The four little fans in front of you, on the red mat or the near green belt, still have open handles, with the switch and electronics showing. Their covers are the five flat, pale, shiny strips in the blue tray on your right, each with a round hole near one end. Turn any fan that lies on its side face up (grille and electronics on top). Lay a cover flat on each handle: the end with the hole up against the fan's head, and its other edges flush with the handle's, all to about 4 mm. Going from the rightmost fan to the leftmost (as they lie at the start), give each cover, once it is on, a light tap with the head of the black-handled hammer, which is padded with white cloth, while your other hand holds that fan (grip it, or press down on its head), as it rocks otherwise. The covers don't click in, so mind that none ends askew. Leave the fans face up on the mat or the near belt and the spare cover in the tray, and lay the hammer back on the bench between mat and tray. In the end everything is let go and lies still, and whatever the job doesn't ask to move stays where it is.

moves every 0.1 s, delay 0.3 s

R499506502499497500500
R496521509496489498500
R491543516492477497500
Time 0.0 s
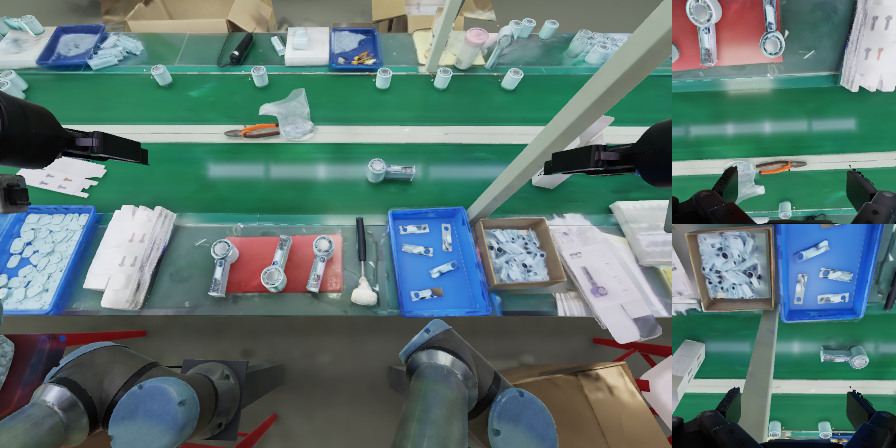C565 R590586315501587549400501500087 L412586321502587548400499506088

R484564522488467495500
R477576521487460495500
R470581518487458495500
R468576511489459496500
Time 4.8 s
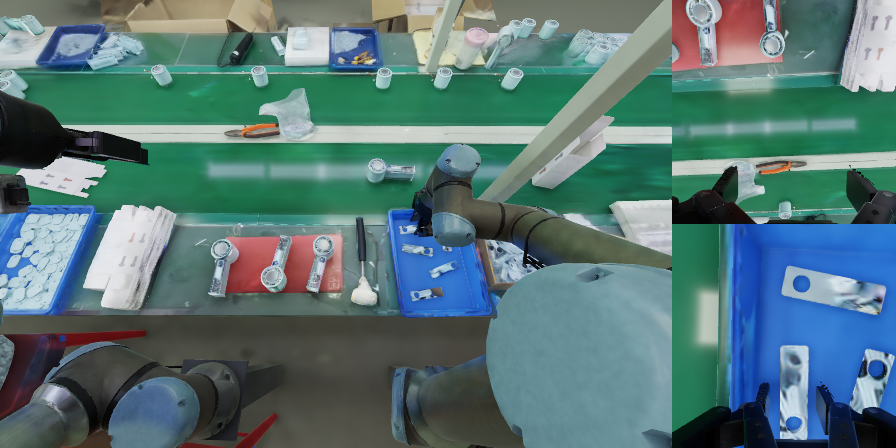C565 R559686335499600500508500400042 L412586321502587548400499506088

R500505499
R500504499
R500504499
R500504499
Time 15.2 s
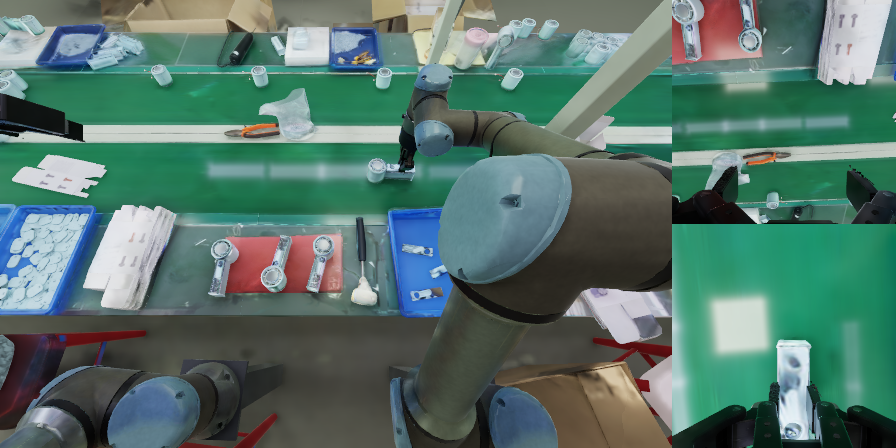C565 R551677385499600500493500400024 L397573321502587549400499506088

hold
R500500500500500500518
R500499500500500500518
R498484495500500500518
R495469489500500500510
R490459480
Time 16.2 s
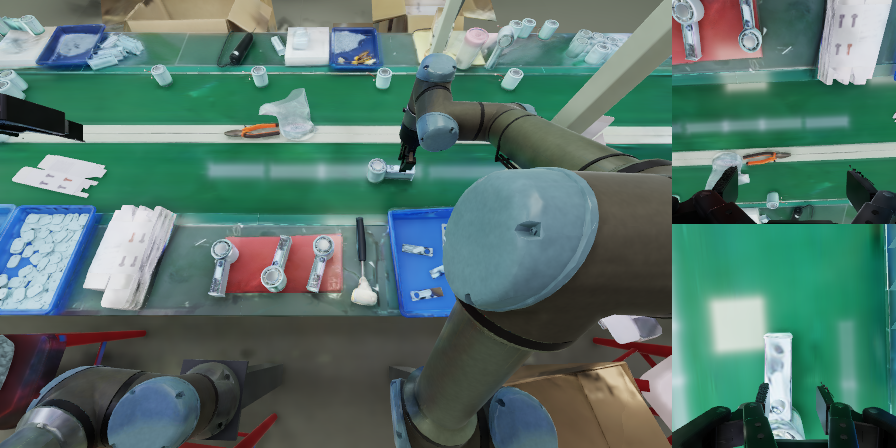C565 R548665377499600499493499400042 L397573321502587549400499506088

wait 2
R492494486500501500500
R474484452500503500500
R460478420500504500500
R464481423500504500500
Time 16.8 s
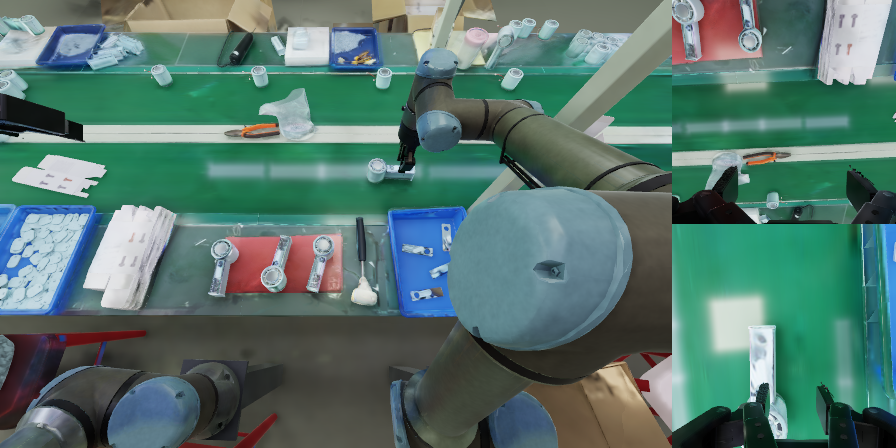C565 R547664375499600500493499400042 L397573321502587549400499506088

R482490458
R495497489
hold
hold
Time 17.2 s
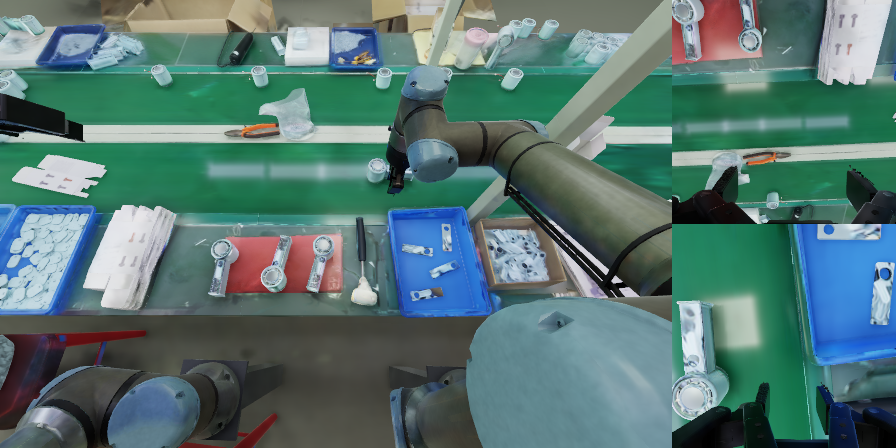C565 R535657351499600500488499401042 L397573321502587549400499506088

hold
R507503494
R525512476
R545524452500502500500
R556534431500503500500
R553538422500504500500
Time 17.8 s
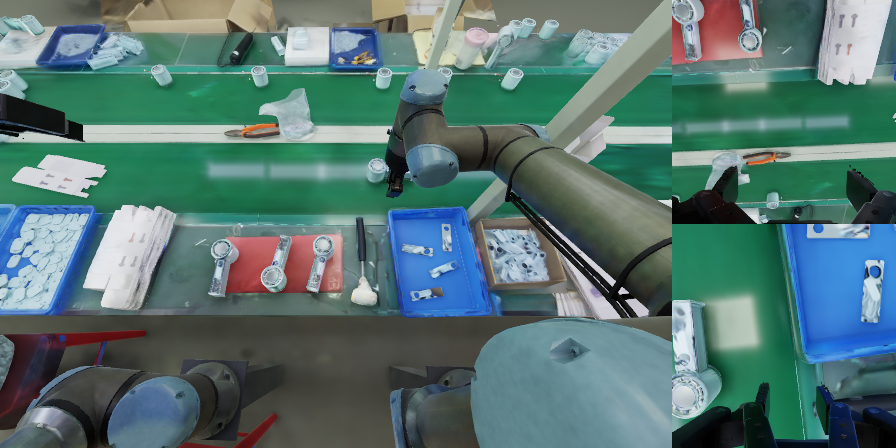C565 R540660346499600499488499401042 L397573321502587549400499506088

R541535428
R526525449
R511511476
R503502494
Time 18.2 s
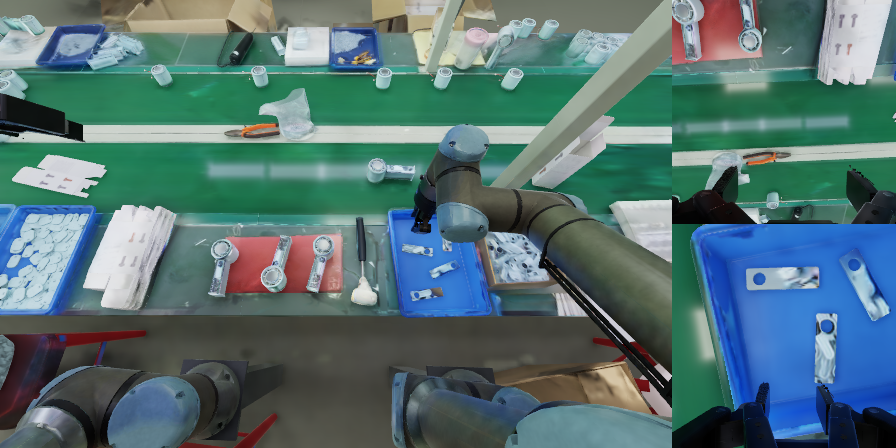C565 R558673321499600499484499401042 L397573321502587549400499506088

hold
hold
hold
R500505500
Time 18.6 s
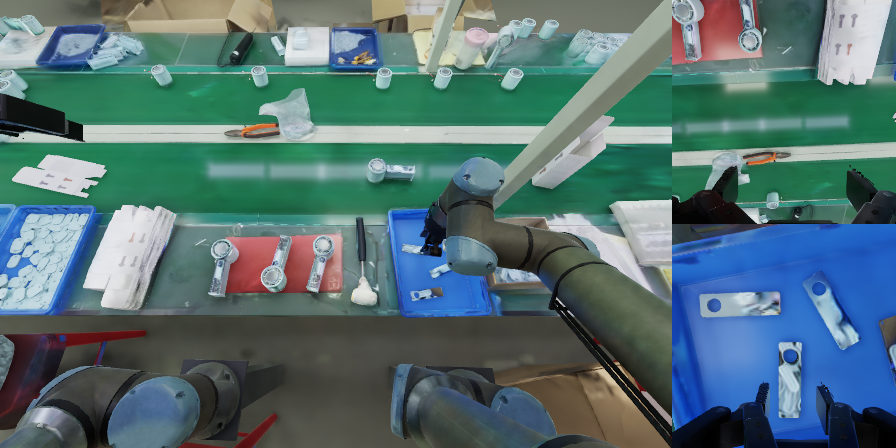C565 R560675317499600499484499401042 L397573321502587549400499506088

R499510500
R499514500
R499513500
R500509500
R499508500
R499508500
R499509500
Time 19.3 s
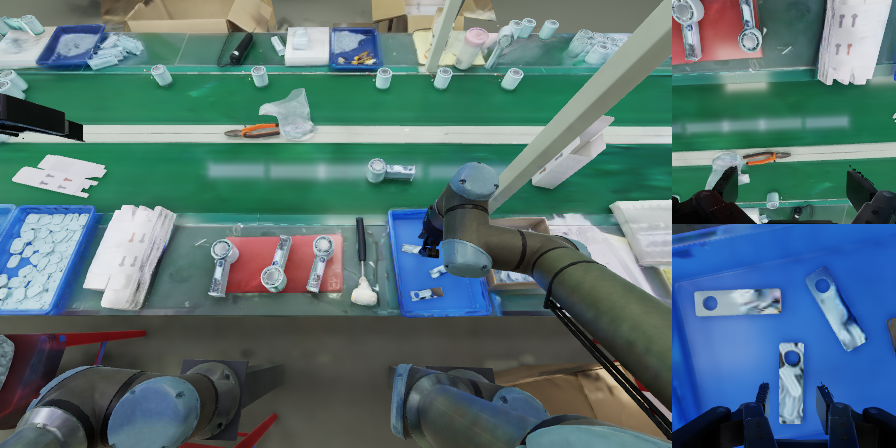C565 R559679317499600499484499401042 L397573321502587549400499506088

R500508500
R500508500
R500508499
R500507499
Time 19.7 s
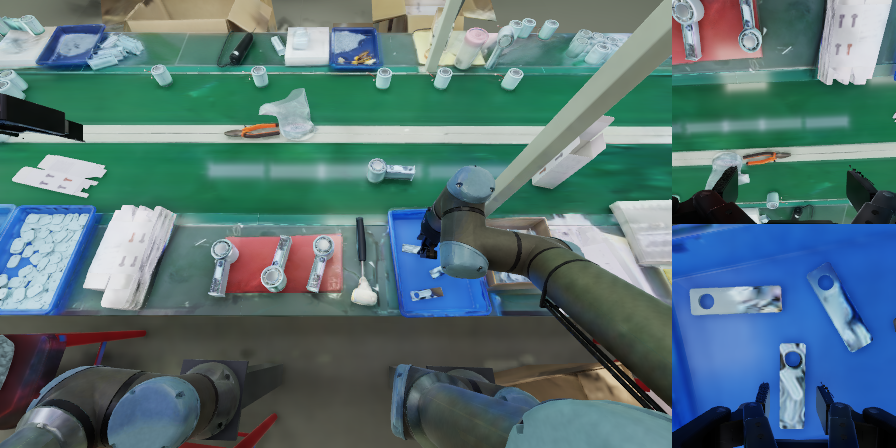C565 R559681318499600499484499401042 L397573321502587549400499506088

R500506499
R500505500
R500505500
R500504500
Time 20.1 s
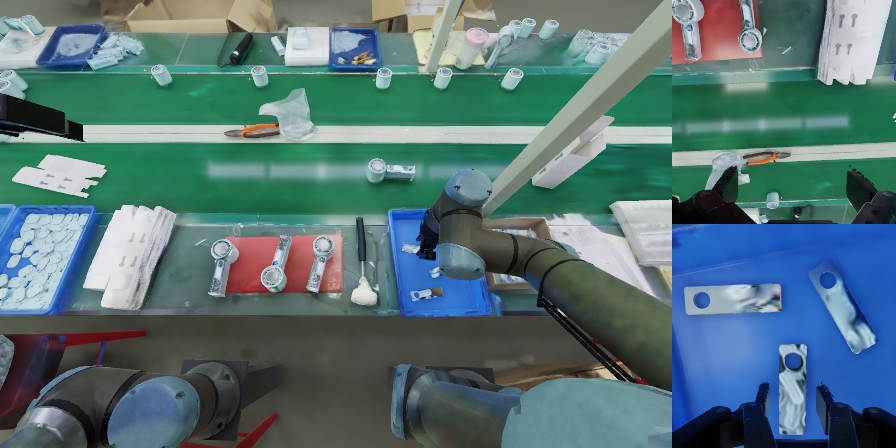C565 R559684318499600499484499401042 L397573321502587549400499506088

R499504499
R499503499
R500504499
R500504500
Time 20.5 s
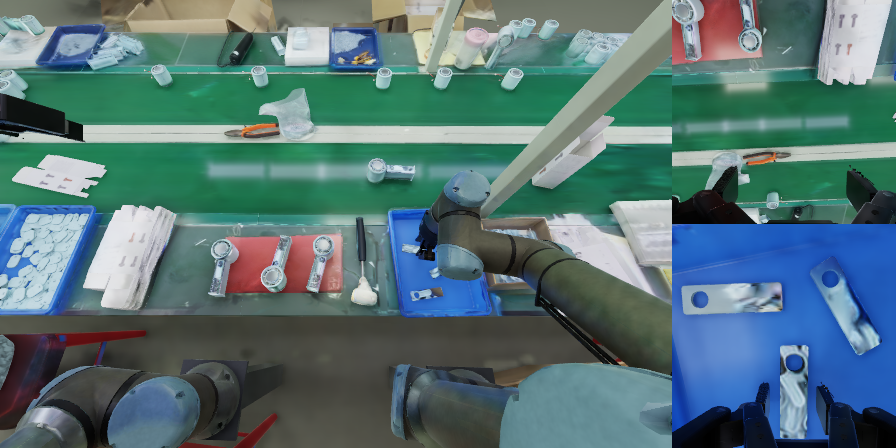C565 R559685318499600499484499401042 L397573321502587549400499506088

R500504499
R500503500
R500503499
R500504500
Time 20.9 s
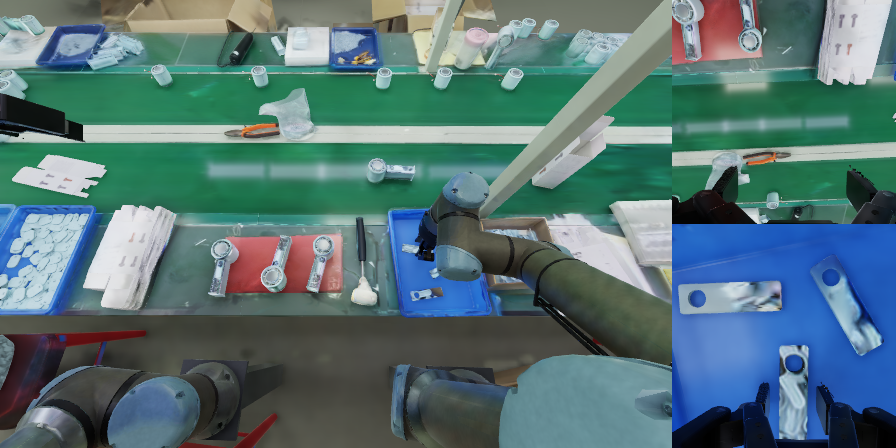C565 R559686318499600499484499401042 L397573321502587549400499506088

R500504500
R500504500
R500503499
R500503499
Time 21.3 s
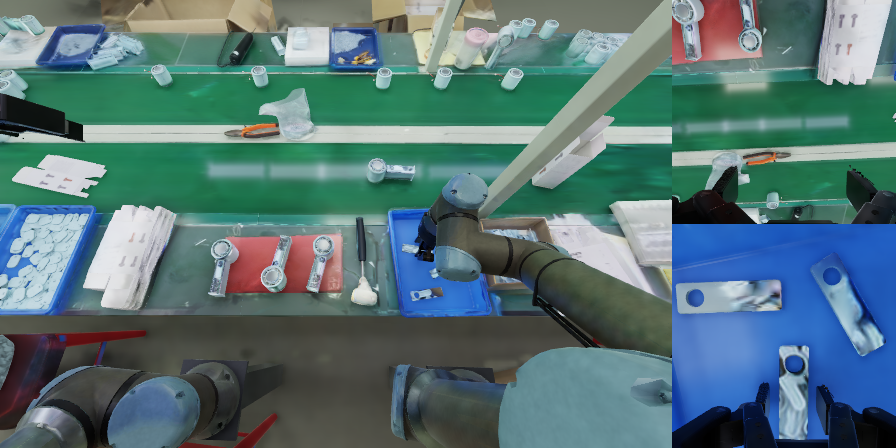C565 R559687318499600499484499401042 L397573321502587549400499506088

R500502499
hold
hold
hold
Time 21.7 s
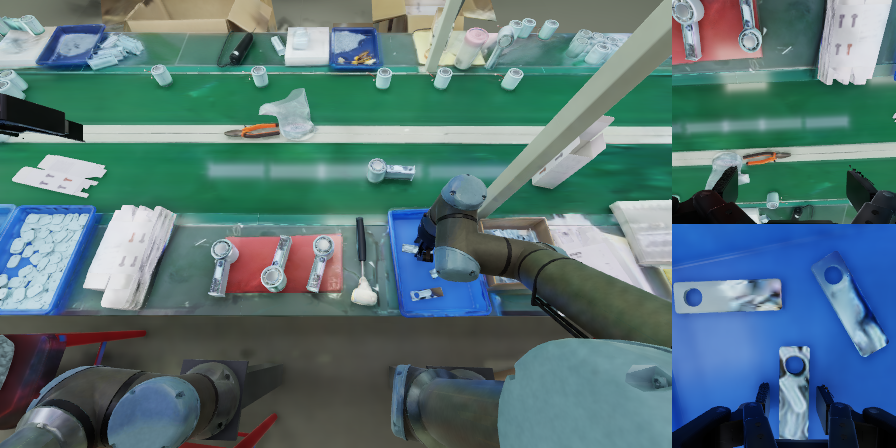C565 R559688318499600499484499401042 L397573321502587549400499506088

R500500500500500500460
R500500500500500500460
R500500500500500500460
R500500500500500500475
R500500500500500500476
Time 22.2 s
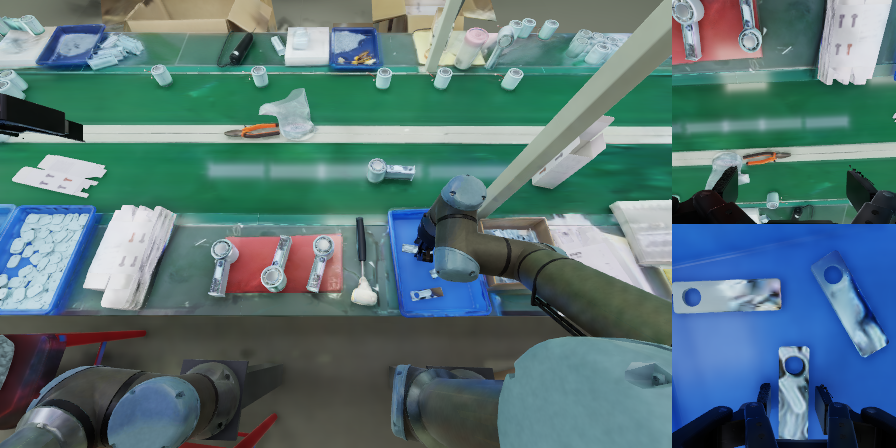C565 R559688318499600499484499401024 L397573321502587549400499506088

R500500500500500500476
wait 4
R500481500
R500462500
R495447498501497499490
R489448495501494499490
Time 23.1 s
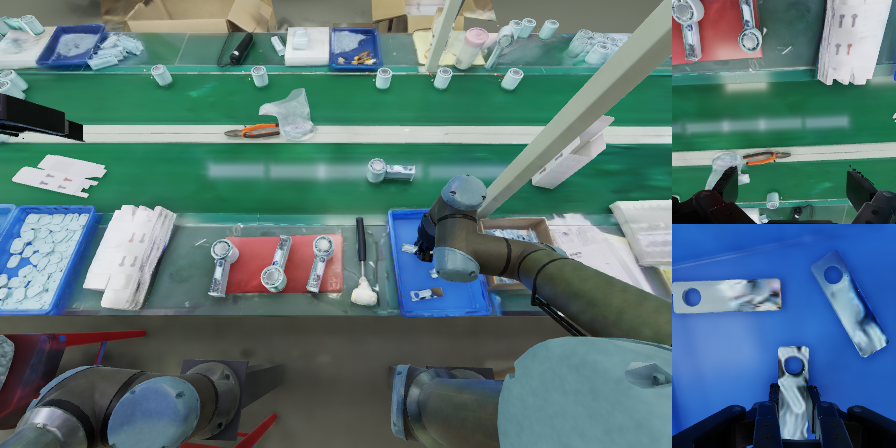C565 R559685317499600499484499401024 L397573321502587549400499506088

R478455490501487500490
R473461488500484500490
R479478491500488500490
R491490497500495500490
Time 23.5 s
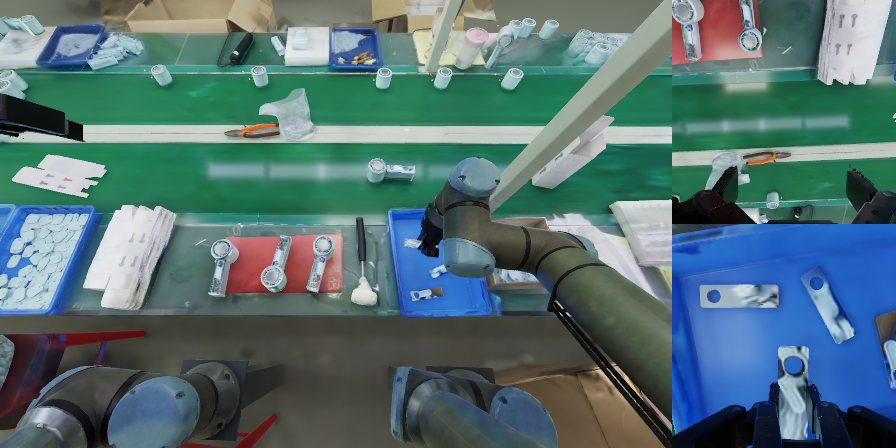C565 R554668315499600499494499400024 L397573321502587549400499506088

hold
hold
hold
hold
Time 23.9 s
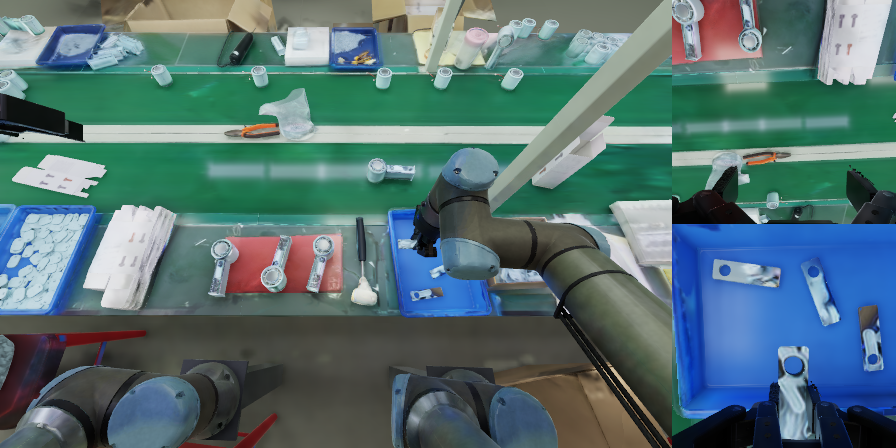C565 R551664313499600499501499400024 L397573321502587549400499506088

R495499500500497500490
R483499498500489500490
R465500493500477500490
R449501487500465500490
R437501480501457500490
R430501474501451500490
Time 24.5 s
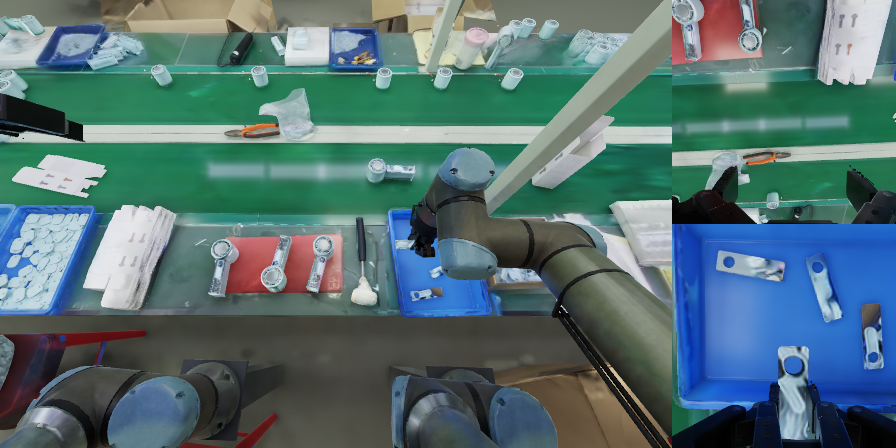C565 R545664312499600499513499401024 L397573321502587548400499506088

R427501467500449500490
R430501462500449500490
R437501459500452500490
R447501460500458500490
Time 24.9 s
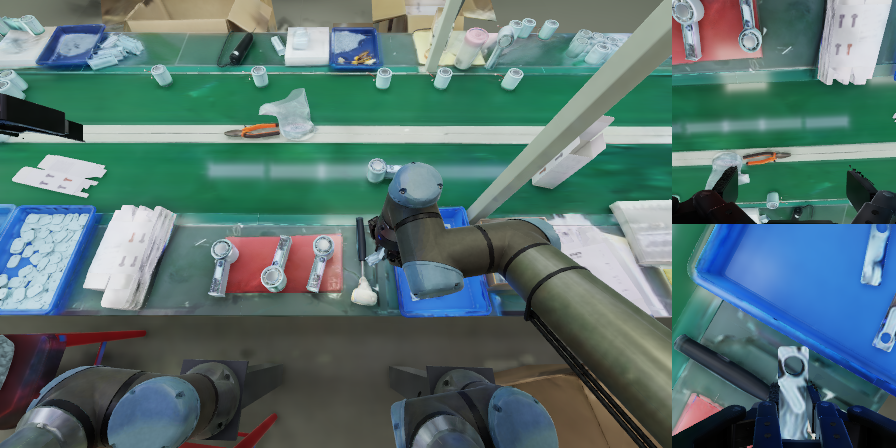C565 R518664301500600499572499430024 L397573321502587548400499506088

R459501467500467500490
R474500479500479500490
R489500491500491500490
R497500498
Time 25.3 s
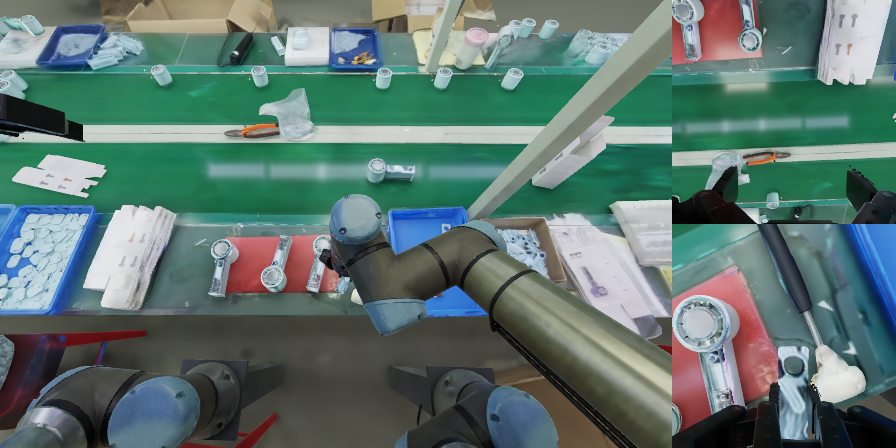C565 R502665289500600499595499470024 L397573321502587548400499506088

hold
hold
hold
R495501503
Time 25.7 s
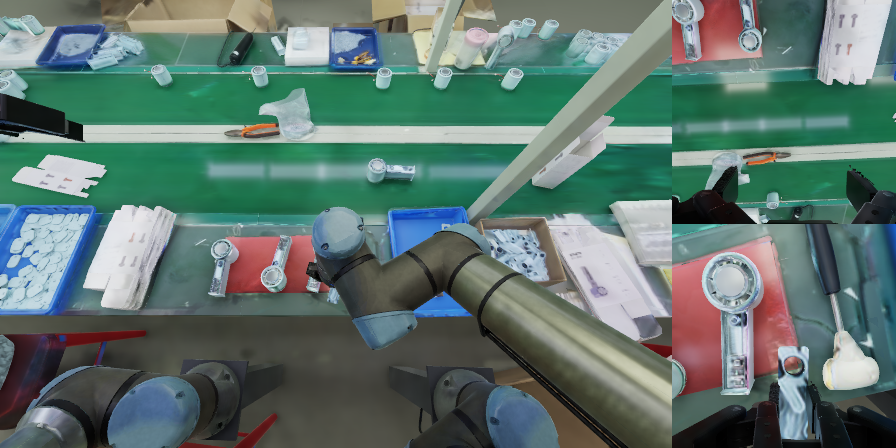C565 R499665287500600499597499477024 L397573321502587548400499506088

R491503507
R488504509
R489504509
R488504509
R488504509
R488504509
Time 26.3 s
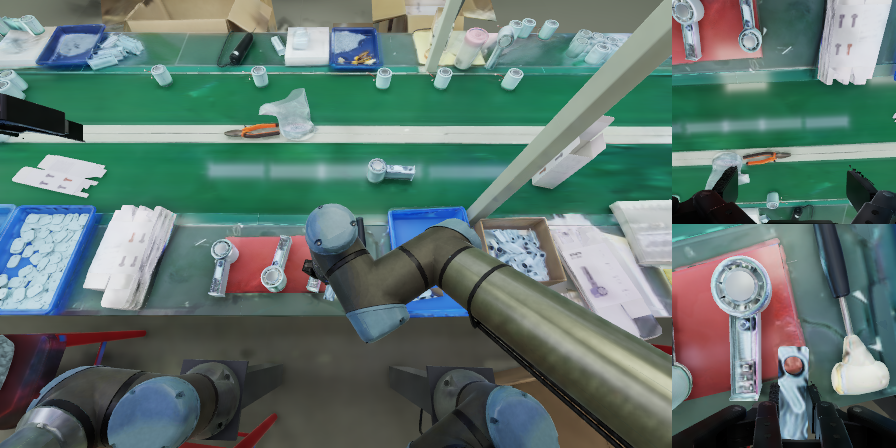C565 R495666289501600499597499477024 L397573321502587548400499506088

R489504509
R489504509
R492503506
R493502505
